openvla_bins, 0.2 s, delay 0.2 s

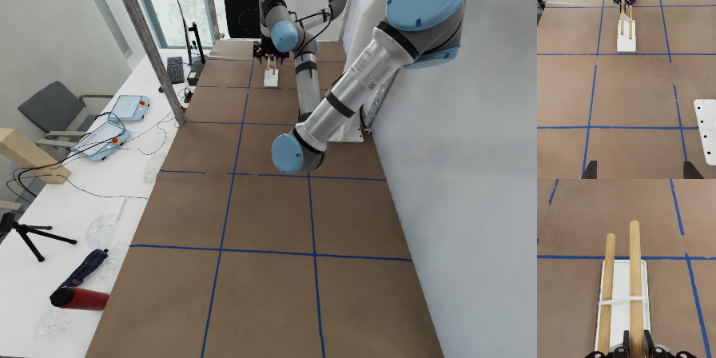R 6 -899 1573, -2 86 51, -100 -5 3, 19. L 13 -514 938, 3 17 98, 100 4 -4, 87. Camera 917, -1 -57 -82

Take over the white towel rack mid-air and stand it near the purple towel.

128 111 118 128 128 128 177 128 128 128 128 128 128 255
